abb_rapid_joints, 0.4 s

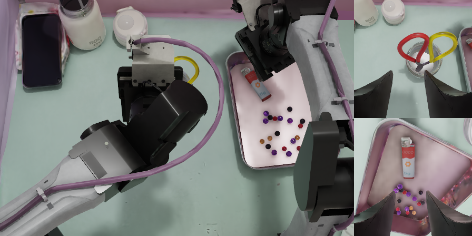R joints 5 109 89 -58 -7 -29, 374 -177 98, 19 14 -97, 57 -82 -1, 43. L joints -49 72 61 -34 -42 -33, 282 40 207, 85 4 -53, 4 -100 -2, 44. Camera -1 -12 954, 30 1 -95, 4 -100 0
T_ROB_R: MoveAbsJ [4.9,108.7,88.7,-58.0,-7.0,-28.7], vmax, fine, tool0;
T_ROB_R: g_MoveTo 42.8;
T_ROB_L: MoveAbsJ [-49.2,71.5,60.6,-34.5,-41.9,-33.2], vmax, fine, tool0;
T_ROB_L: g_MoveTo 44.1;

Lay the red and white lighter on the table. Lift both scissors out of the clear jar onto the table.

T_ROB_R: MoveAbsJ [6.1,111.0,90.5,-57.1,-8.3,-30.9], vmax, fine, tool0;
T_ROB_R: g_MoveTo 42.5;
T_ROB_L: MoveAbsJ [-54.3,75.3,58.4,-29.0,-50.2,-37.6], vmax, fine, tool0;
T_ROB_L: g_MoveTo 43.8;
